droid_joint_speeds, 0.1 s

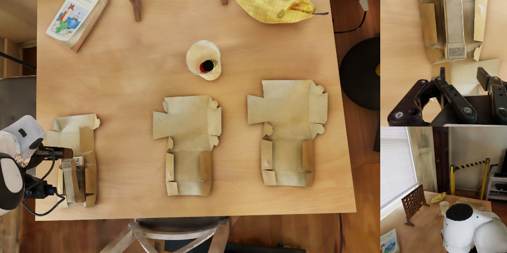R joints 51 26 -15 -119 14 145 26, 478 357 85, 1 4 -100, -2 100 4, 56. Camera 459 -200 848, 12 24 -96, 2 -97 -24

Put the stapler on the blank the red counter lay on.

[0.08, -0.03, -0.02, -0.06, -0.07, 0.02, 0.11, 0.37]
